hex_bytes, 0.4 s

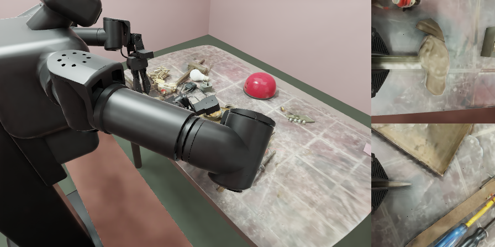R 58 674 556, 35 93 9, 26 0 -97, 11. L -200 677 928, 13 94 -33, -80 -10 -59, 19. Camera 707, 0 68 73, 100 0 0

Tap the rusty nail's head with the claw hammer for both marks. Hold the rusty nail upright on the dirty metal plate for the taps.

96F5C54B39B179AACBFFF9577F557296980393CFFF
